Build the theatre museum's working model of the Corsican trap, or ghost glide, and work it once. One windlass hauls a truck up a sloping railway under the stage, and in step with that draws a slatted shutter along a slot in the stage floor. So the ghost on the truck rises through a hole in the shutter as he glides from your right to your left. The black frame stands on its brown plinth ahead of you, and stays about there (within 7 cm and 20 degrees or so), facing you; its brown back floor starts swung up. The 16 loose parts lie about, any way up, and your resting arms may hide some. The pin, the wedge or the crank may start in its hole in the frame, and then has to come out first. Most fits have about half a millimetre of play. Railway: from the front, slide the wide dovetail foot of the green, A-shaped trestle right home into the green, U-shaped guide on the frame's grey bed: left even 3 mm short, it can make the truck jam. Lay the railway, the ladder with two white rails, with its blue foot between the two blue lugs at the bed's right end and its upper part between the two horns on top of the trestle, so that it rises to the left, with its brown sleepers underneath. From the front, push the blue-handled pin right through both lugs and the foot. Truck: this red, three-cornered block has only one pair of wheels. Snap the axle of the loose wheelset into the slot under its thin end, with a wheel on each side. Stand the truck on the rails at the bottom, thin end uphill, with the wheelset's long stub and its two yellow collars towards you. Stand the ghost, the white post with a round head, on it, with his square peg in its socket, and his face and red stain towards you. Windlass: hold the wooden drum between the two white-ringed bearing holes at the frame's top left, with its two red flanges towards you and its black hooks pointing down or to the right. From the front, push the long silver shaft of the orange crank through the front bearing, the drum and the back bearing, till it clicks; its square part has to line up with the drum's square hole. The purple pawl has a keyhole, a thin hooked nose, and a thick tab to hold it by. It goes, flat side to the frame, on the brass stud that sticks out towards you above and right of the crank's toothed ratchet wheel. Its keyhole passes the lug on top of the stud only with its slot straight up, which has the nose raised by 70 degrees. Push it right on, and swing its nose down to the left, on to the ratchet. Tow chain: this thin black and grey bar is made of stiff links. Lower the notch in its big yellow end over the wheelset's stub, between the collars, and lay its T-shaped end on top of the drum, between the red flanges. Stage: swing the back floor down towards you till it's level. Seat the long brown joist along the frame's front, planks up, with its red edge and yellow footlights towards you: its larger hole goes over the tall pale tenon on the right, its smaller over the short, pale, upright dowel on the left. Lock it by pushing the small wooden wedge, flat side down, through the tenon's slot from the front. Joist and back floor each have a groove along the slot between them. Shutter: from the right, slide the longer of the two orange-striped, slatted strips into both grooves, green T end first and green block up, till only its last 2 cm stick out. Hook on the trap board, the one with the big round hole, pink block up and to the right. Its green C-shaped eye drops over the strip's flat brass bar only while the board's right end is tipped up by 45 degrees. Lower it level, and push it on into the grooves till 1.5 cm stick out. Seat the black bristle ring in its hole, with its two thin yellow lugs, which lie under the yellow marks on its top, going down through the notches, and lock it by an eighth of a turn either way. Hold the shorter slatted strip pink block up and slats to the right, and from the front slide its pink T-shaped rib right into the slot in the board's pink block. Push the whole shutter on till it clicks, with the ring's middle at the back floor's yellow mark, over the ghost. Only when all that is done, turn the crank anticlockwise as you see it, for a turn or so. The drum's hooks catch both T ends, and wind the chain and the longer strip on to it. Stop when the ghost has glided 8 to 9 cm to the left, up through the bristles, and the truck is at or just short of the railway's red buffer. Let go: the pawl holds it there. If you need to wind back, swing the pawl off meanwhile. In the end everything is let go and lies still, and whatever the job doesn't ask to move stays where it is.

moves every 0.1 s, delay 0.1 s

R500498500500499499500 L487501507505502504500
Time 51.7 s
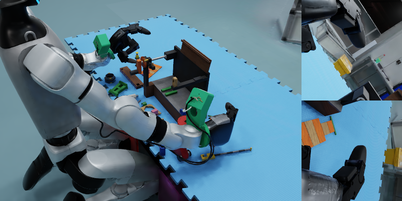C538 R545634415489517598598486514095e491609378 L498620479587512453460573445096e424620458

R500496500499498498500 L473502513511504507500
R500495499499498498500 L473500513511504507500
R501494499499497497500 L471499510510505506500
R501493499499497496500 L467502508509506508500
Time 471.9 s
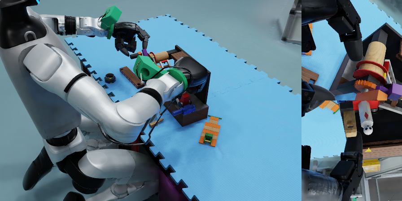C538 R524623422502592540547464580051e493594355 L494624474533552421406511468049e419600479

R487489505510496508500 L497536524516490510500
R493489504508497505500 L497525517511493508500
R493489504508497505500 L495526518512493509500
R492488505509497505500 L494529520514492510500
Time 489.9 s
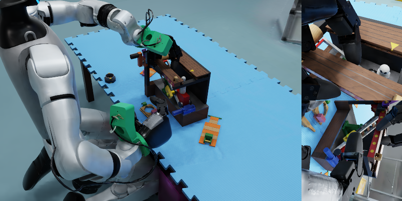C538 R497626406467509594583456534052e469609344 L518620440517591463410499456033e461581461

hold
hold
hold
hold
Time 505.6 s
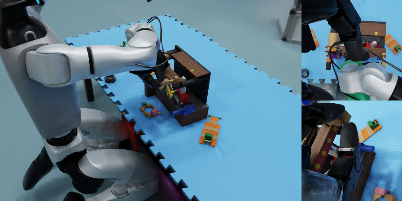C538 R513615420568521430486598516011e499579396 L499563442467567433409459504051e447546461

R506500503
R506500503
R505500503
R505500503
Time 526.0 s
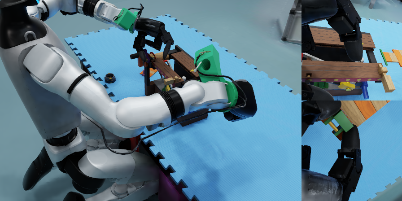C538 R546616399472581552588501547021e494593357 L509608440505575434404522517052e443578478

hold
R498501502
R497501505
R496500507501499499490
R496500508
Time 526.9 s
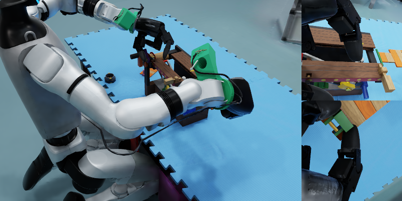C538 R545617401473581552588500547021e494594357 L509608440505575434404522517052e443578478

R499500502
R499500502
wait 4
R499500503
R498500506
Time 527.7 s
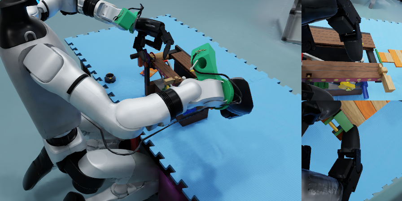C538 R545617402472581552588500547021e494594357 L509608440505575434404522517052e443578478

R498500505
R497500506
R497500506
R497501506
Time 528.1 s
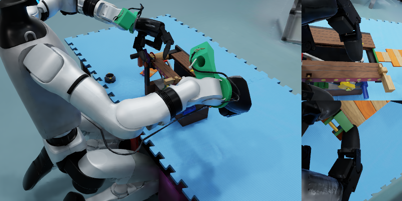C538 R544616403472580553588500547021e494595358 L509608440505575434404522517052e443578478

R498501503
hold
hold
hold
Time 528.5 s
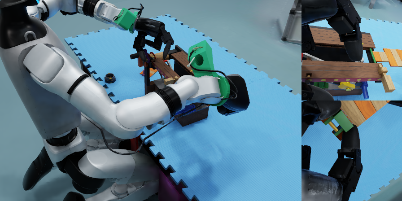C538 R544616405472580553588500547021e494595358 L509608440505575434404522517052e443578478

hold
R498501504
R496501508
R494500511500501500490
R494500511
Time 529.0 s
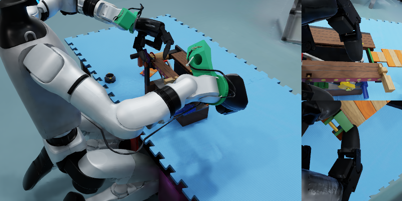C538 R543617407472581552588500547021e494595358 L509608440505575434404522517052e443578478

R494499511
R495500509
R496500508
R497500508
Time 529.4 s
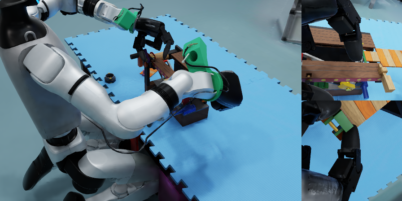C538 R541617410472580553589500546021e494596359 L509608440505575434404522517052e443578478

R497499508
R496499508
R497499506
R499499504
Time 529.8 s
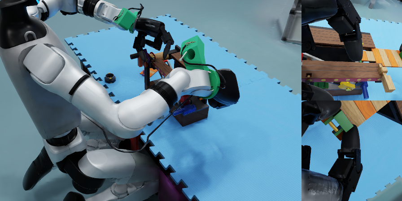C538 R540617412472580553589500546021e494597360 L509608440505575434404522517052e443578478

hold
hold
hold
hold
hold
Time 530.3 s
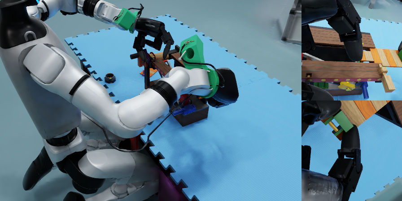C538 R539617413472580553589500546021e495597360 L509608440505575434404522517052e443578478

hold
hold
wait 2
R498500504
R495500508
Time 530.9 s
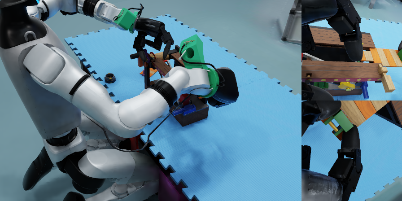C538 R539617413472580553588500547021e495597361 L509608440505575434404522517052e443578478

R493499512
R492499513499500500490
R492500513
R493500513
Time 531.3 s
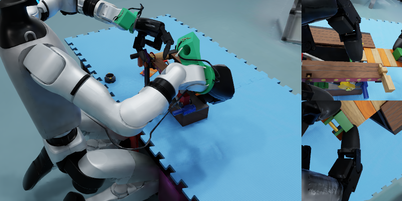C538 R537617417472581552589501546021e495597363 L509608440505575434404522517052e443578478

R493500513
R493500513
R493500513
R493500513
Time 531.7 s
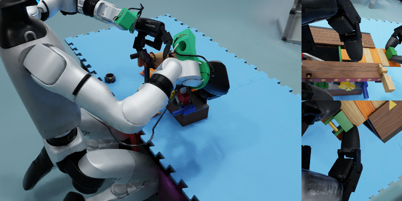C538 R535617422472581552589501546021e496598366 L509608440505575434404522517052e443578478

R493500512
R494500510
R495500509
R496500508
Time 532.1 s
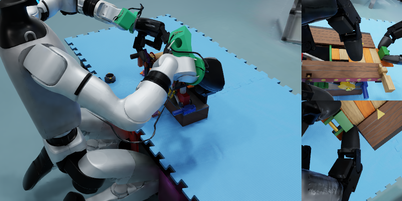C538 R533617425472581552589501546021e496599368 L509608440505575434404522517052e443578478

R495500508
R495500508
R496500507
R498500504
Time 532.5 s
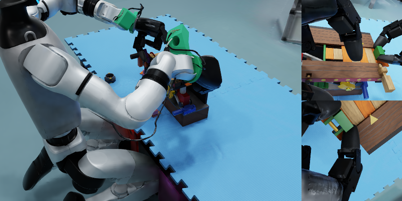C538 R532617428472581552589501546021e496599370 L509608440505575434404522517052e443578478

R499500502
hold
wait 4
R500500501500500500515
R500500500500500500515
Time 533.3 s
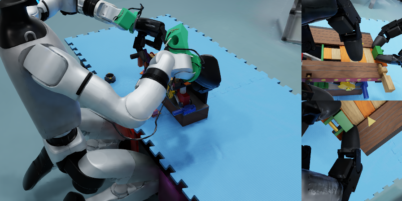C538 R532617428472581552589501546021e496599370 L509608440505575434404522517052e443578478

R500500500500500500512
R500500499500500500506
R501500499500500500505
R501500499500500500505
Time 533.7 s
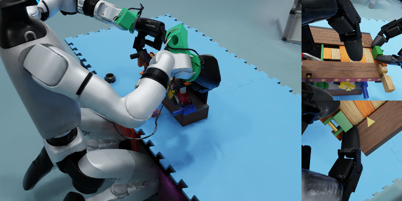C538 R532617429472581552589501546024e497599370 L509608440505575434404522517052e443578478

R502495496500500500505 L501500492495496500500
R504490492500501500505 L502499484490492499500
R505489491500501499505 L501499479486488500500
R504491492500501498505 L500498478485487500500
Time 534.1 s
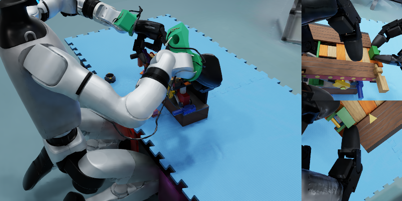C538 R533615427473582551589500546024e497598369 L509609436511569428403524508052e443580478

R504496493499500497505 L498498481486487501500
R504499493498500495500 L497497483487487501500
R504502492497500494500 L494497486489487502500
R504504492497501494500 L492497487490487502500
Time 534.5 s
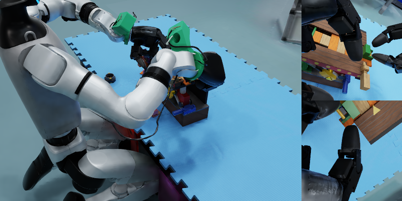C538 R534614425477583550589497546025e497597368 L508608431521558422403523490052e444584477

R504504492497501494500 L490498490491487502500
R504504492497501493500 L490498492492488502500
R504504490496501492500 L489499495494489502500
R504505490495500491500 L489499497495490502500
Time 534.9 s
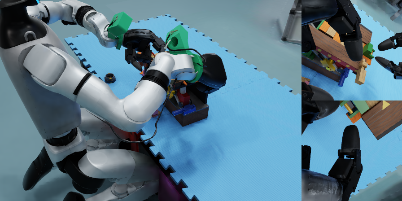C538 R535615422484587547589492545025e496598365 L505607428534550420406518471052e443587477

R504506488494500490500 L489500498496491502500
R504507487493500488500 L490500500497492502500
R503508484492499485500 L493500500499496502500
R503509484490499483500 L496501499
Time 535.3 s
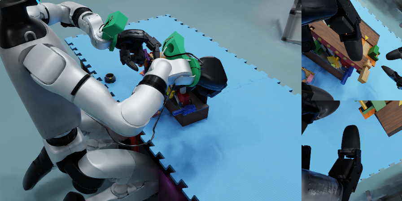C538 R536618417496592540587483546025e494598362 L502607428541548422409515461052e442588477

R501510483489497481500 L498502499
R500511484489496480500 L499501499
R497512484489494480500 L499501498
R495511486489493480500 L499501498
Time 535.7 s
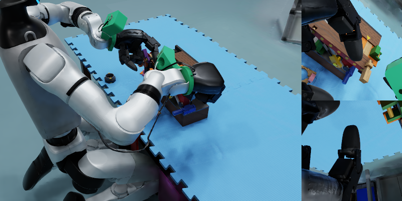C538 R537622411516595527580472553025e491598356 L502607429541548422409515461052e442588477

R492510488489492482500 L499501499
R491511490490491483500
R488511492491490485500
R487512492491490486500
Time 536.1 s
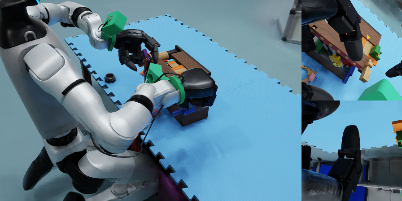C538 R534626407533593518567464565025e488598352 L502607428541548422409515461052e442589477

R483514494491488486500
R480517495491486487500
R477518497491485488500
R476518498492485490500
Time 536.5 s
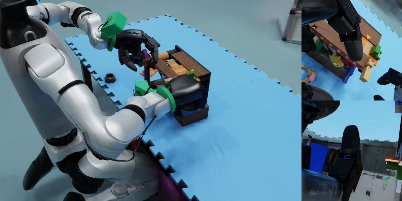C538 R529630406543589515552462576025e486598349 L502607428540548422409515462052e442589477

R476517500494485492500
R477517501494486494500
R479516502495488496500
R481516502496489497500
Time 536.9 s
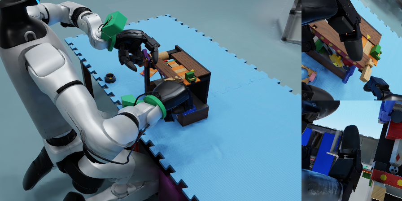C538 R521635407550585518532463587025e484598347 L502607428540548422409515462052e442589477

R481516504496489497500
R480517506496489497500
R478520511495486497500
R477521516495484496500
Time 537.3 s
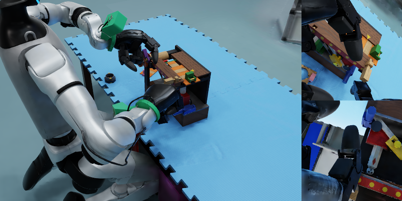C538 R515639410551583522517465592025e484600348 L502607428540548422409515462052e442589477

R479521517495484496500
R481520516495485496500
R485518513494487496500
R486516512494489496500
